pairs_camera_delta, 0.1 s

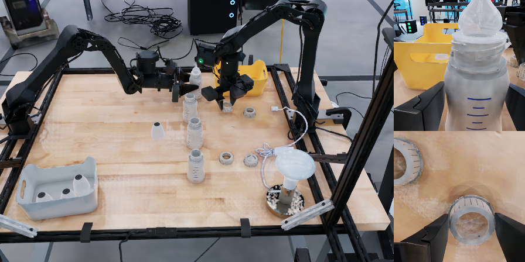R 103 -92 1251, 0 74 67, -86 35 -38, 38. L -6 -175 1304, 99 3 13, 8 67 -74, 46. Camera 813, 1 -74 -68

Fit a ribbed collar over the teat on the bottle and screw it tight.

R: position x=+0 y=-4 z=-4 rotation rx=+0.0 ry=+0.1 rz=-0.1 grip=-38 | L: rotation rx=-0.1 ry=+0.1 rz=+0.1 grip=-46
